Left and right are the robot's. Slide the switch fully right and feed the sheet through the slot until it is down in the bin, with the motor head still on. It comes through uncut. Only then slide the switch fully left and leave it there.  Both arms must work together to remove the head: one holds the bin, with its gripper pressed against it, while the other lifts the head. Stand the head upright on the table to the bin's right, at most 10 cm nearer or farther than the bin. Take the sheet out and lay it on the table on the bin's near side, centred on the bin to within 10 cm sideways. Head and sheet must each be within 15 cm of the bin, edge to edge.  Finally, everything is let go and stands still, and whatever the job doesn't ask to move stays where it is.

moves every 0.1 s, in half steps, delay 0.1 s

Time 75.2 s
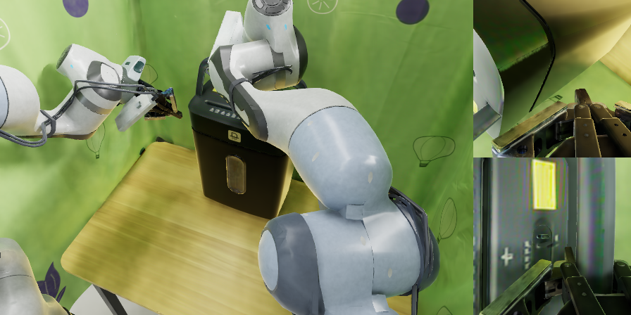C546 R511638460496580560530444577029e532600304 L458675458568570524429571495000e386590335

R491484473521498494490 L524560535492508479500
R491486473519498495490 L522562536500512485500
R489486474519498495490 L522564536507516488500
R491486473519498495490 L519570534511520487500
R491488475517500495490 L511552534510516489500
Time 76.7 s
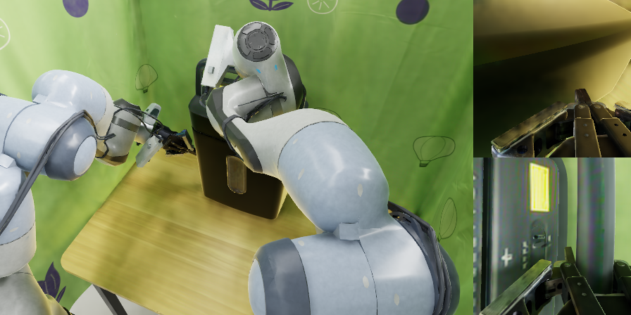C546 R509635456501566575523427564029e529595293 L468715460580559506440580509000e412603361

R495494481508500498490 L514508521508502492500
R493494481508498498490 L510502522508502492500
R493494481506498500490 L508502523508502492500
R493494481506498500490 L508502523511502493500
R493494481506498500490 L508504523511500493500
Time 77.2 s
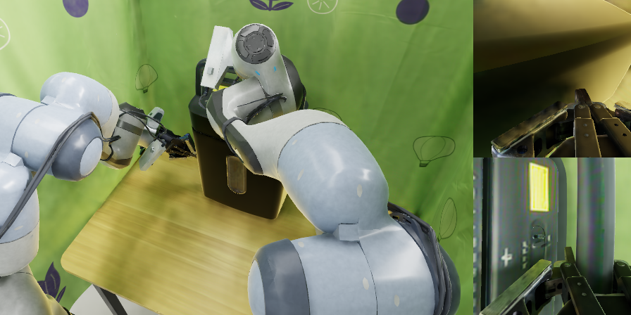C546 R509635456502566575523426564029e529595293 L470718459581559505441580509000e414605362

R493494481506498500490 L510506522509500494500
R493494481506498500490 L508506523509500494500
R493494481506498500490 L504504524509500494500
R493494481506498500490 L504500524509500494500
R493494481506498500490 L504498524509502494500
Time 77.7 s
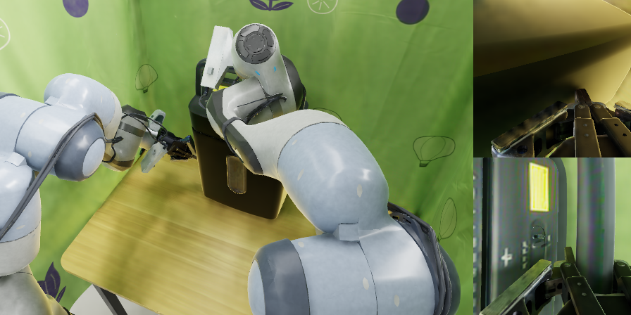C546 R509635456502566575523426564029e529595293 L470719459581559505441580509000e415605363

R493494481506498500490 L504496524509502494500
R493494481506498500490 L504494524509502494500
R493494481506498500490 L504494522507500494500
R493494481506498500490 L502496516505500497500
R493494481506498500490 L500496508
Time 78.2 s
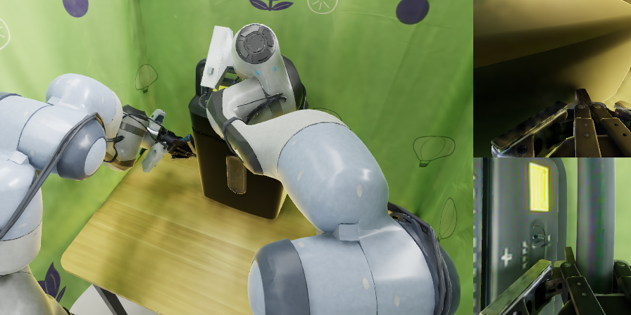C546 R509635456502566575523426564029e529595293 L471719462582557507443581512000e415606364

R493494481506498500490
R493494481506498500490
R493494481506498500490 L499498496
R493494481506498500490 L499498496
R493494481506498500490 L499498496
R493494481506498500490 L499498496
R493494481506498500490 L499498496
R493494481506498500490 L499498496
R493494481506498500490 L499498496
R493494481506498500490 L499498496
R493494481506498500490 L499498496
R493494481506498500490 L499498496
R493494481506498500490 L499498496
R493494481506498500490 L499498496
R493494481506498500490 L499498496
R493494481506498500490 L499498496
R493494481506498500490 L499498496
R493494481506498500490
R493494481506498500490 L501500498
R493494481506498500490
R493494481506498500490
R493494481506498500490
R493494481506498500490
R493494481506498500490
R493494481506498500490
R493494481506498500490
R493494481506498500490 L521512501
R493494481506498500490 L523514502
R493494481506498500490 L521516503
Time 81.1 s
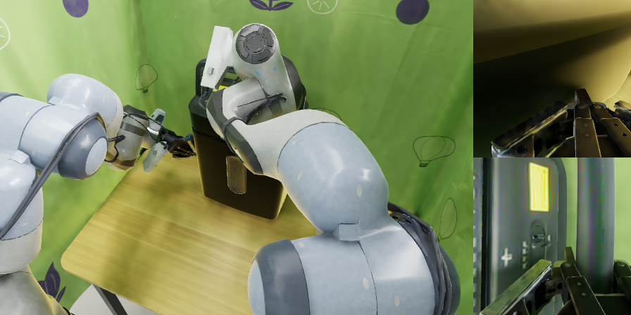C546 R509635456502566575523426564029e529595293 L472719462583556508444582512000e415606365

R493494481506498500490 L519516501
R493494481506498500490 L519516501
R493494481506498500490 L519514501
R493494481506498500490 L517514502
R493494481506498500490 L517514502
R493494481506498500490 L517514502
R493494481506498500490 L517514502
R493494481506498500490 L516514500
R493494481506498500490 L515514500
R493494481506498500490 L515512500
R493494481506498500490 L515512500
R493494481506498500490 L515512500
R493494481506498500490 L515512500
R493494481506498500490 L513512501
R493494481506498500490 L513510501
R493494481506498500490 L510510499
R493494481506498500490 L510508499
R493486481506498500490 L510508499
R493478481506498500490 L508508500
R493470481506498500490 L508508500
R493462483506498500490 L508506500
R493454483506498500490 L506506500
R493446483506498500490 L506506500
R493438483506498500490 L506506500
R494430485506498500490 L504504499
R494414485508498500490 L504504499
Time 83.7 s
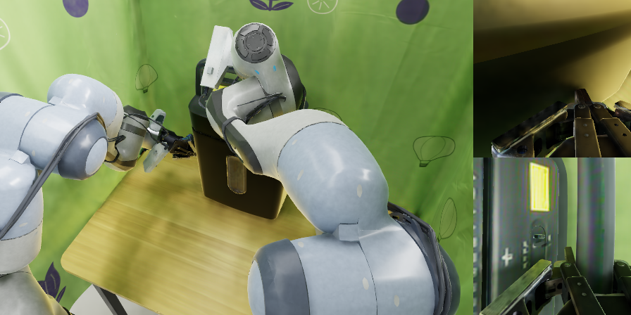C546 R509635456502567575524427564029e529595293 L472719462583556508444582512000e415606365

R494400487508496500490 L504504499
R495384489510496499490 L502504499
R497368490514496498490 L502504499
R498352494516496500490
R500358494518496499490 L502502499
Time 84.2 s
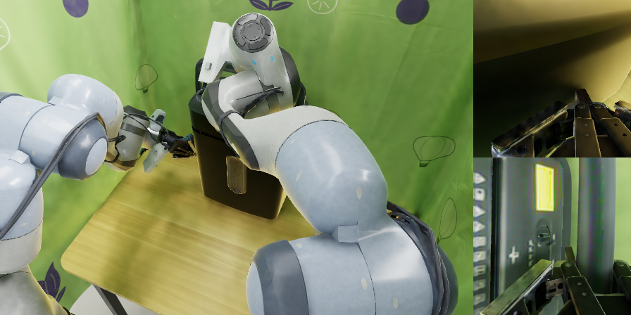C546 R508633455502570572525430567028e529595293 L472719462583556508444582512000e415606365

R501354496518496499490
R500366494518496499490
R501374496520494499490
R501374496522494498490
R503374497522494498490 L500502500
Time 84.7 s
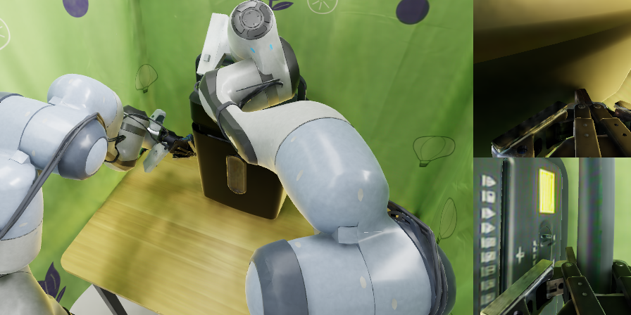C546 R508630455502571571525431568027e528595293 L472719462583556508444582512000e415606365

R503374495522496498490
R503374495522496498490
R505382495520496499490
R506398490518498499490
R505412488516498498490
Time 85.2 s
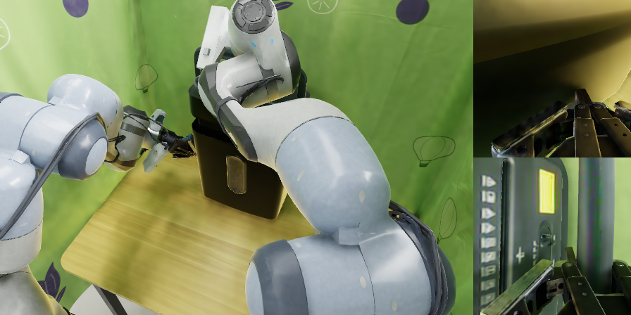C546 R507624456501568573524429566027e528595293 L472719462583556508444582512000e415606365

R507424488514500498490
R507438486512500499490
R507452488510500499490 L499502498
R508468490508500498490
R507484494
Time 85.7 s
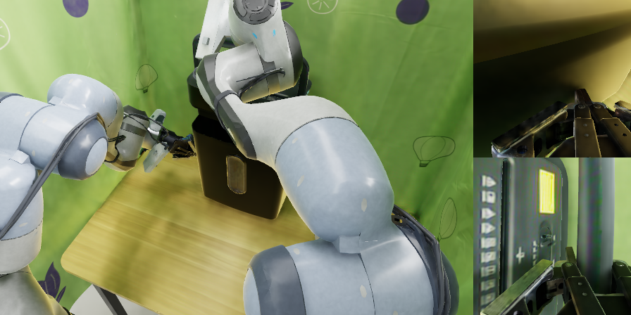C546 R508615455501565576523426563027e528594291 L472719462583556508444582512000e415606365

R506496498
R504502499 L499500498
R502504499 L498500499
hold
hold
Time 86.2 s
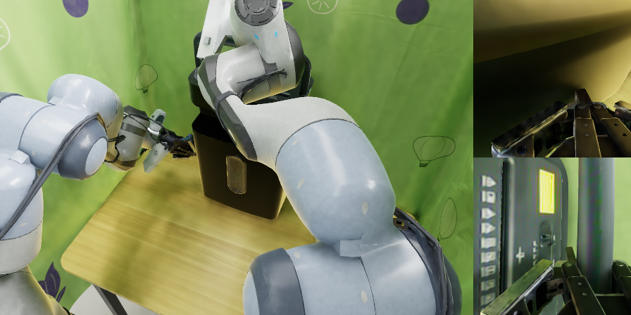C546 R508615454501564577523425562027e528594290 L472719462583556508444582512000e415606365

R499494498
R499492498
R502494499
L498498499
hold
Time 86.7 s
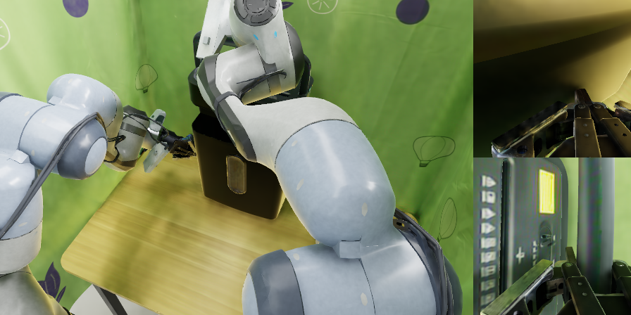C546 R508614454501563577522424561027e528593290 L472719462582556508443582512000e415606365

R502504501
R501504502 L498500499
L500500500
hold
L502502501
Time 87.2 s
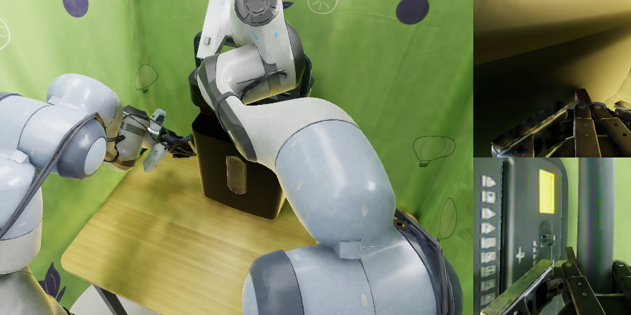C546 R508614454501563577523424562027e528593289 L472719462582557508443581513000e415606365

hold
L504502501
R526500487 L504502501
R551498472 L504502501
R564498462 L504502501
R584496449 L504502501
R592496440 L504502501
R584496441 L504502501
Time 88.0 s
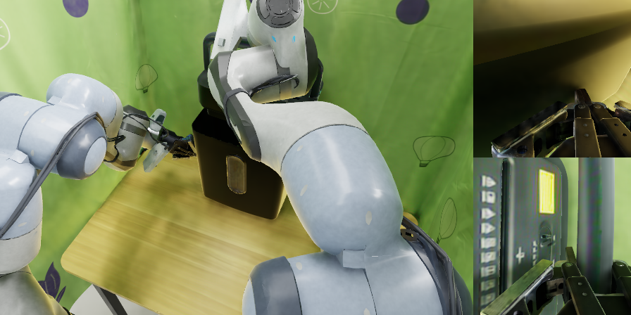C546 R518614450499564577523425562027e527592284 L472719462582557508443581513000e415606365

R581498439 L504502501
R579498438 L504502501
R570500444 L504502501
R572498444 L504502501
R576498445 L504502501
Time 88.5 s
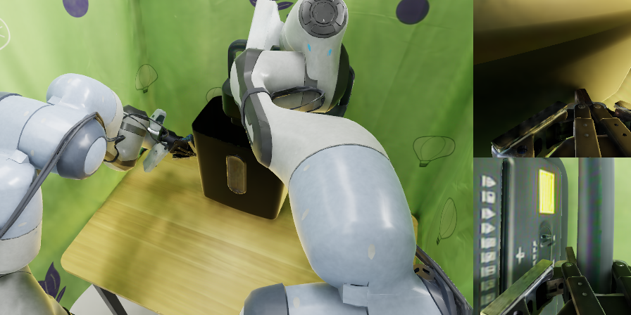C546 R533614441501564577522425562027e525590275 L472719462582556508443581513000e414606365

R571496448 L504502501
R575496447 L504502501
R575496447 L504502501
R567496449 L504502501
R567496447502500501490 L493484504
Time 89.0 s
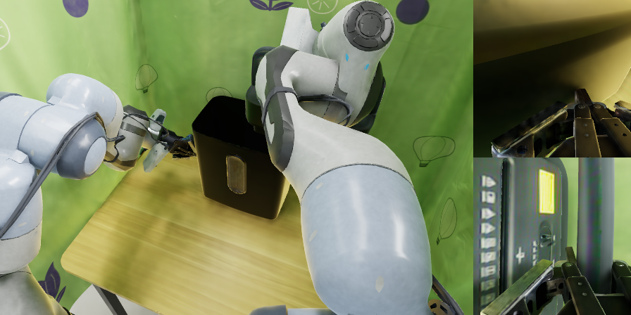C546 R548614432502563577522424562027e524589268 L472719462582556508443581512000e414606365

R568496445 L483464505
R559498449 L477454506
R560498447 L474426505500500500500
R560496447 L470404504503500503500
R551496451 L468402502503498505500
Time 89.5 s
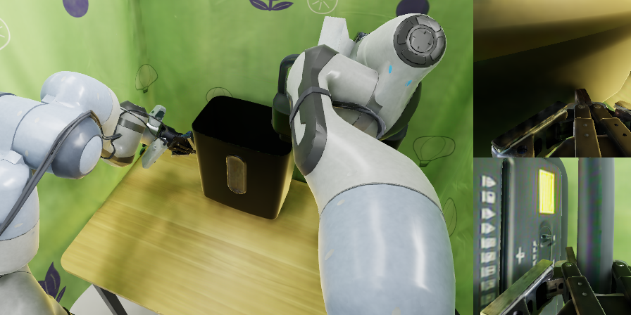C546 R564614424503563578521423561027e524589263 L471713461581558505442580513000e412604362

R549494452502498506490 L469396502506496507500
R548494454502498506490 L469398500506496509500
R546494455502496506490 L469400494505496511500
R524496467502496506490 L475428492505496509500
R519502472502496506490 L479428491505494509500
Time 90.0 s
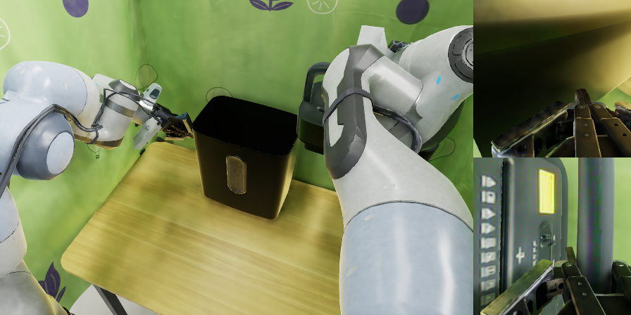C546 R578614415504563578521423561027e525589259 L468694462578562505438577515000e404597354

R514510476502496508490 L480428489505496511500
R516516473502496508490 L480418487506496513500
R505512480500496508490 L483434490505496509500
R496526485500496506490 L483426492506494507500
R487540491502496508490 L483422492505496509500
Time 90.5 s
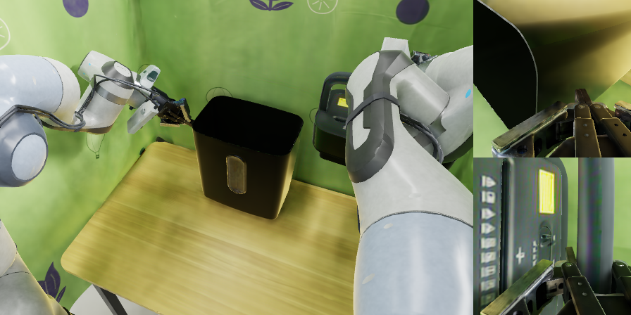C546 R586617411505563578521423561027e526589258 L467681460574567505433573517000e398593347

R480552495502494508490 L483414492505496511500
R477542498504496507490 L487430497504496507500
R473552501503496505490 L497432495505500509531
R472562503503496505490 L503440489501504512531
R470562504504496507490 L509444487499506513531
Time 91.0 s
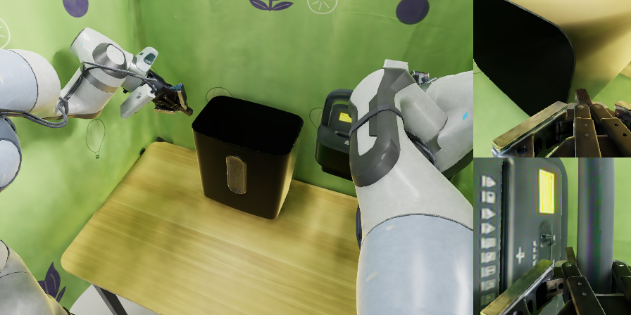C546 R587628409504563577521424561027e526589258 L466668458569573506428567519013e393591341

R470572506504496507490 L523452479496512516518
R471580508504496507490 L532464471493518519506
R474574511503496505490 L534476472490520517500
R474578513502496506490 L540482473489522520500
R476580517502498506490 L544490478489524522500
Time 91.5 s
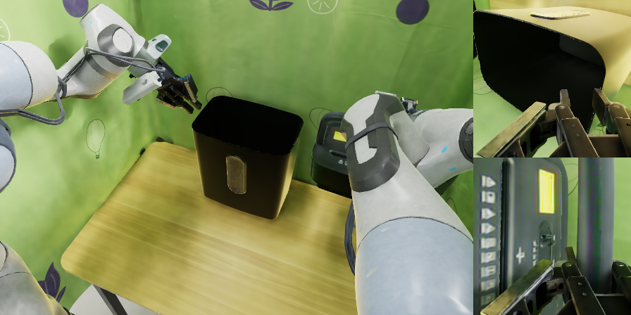C546 R586644408504563577521424561027e528589259 L472660450561579495424560525031e394591341

R476570517503498505490 L542496487489522522500
R476572517503496505490 L549502491490520523500
R474574517503496505490 L552506492491520527500
R473566515503494505490 L550508493491518527500
R471570516503494505490 L555512496491514529500
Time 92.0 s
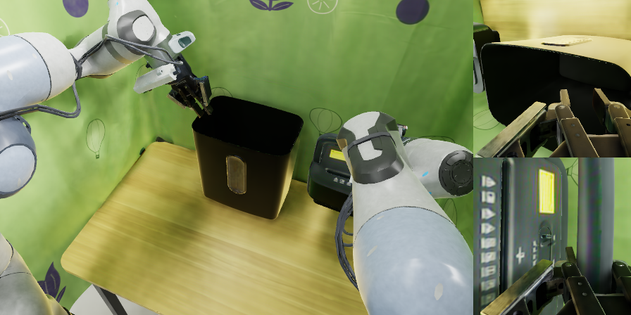C546 R587662408504563577522424561027e531589264 L480659443547586482420550533031e401593345

R471572516503494505490 L557518497492512533500
R469562516503494505490 L554520500494510531500
R470564518503494505490 L558524499492510533500
R468564519503494505490 L560526499493508535500
R468554521505494505490 L554526502495508535500
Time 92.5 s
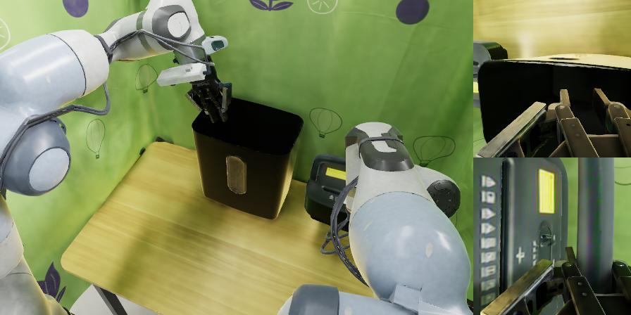C546 R587680407504564577522425562027e533590273 L489662438528592474414536536031e411599352

R469554525505494505490 L561528502495508536500e600572556
R472556528507494504490 L564530500495510536500
R475544529509494504490 L559528503497508534500
R475528531509494504490 L542522511500506525500
R475514531510492506490 L525516518502504516500
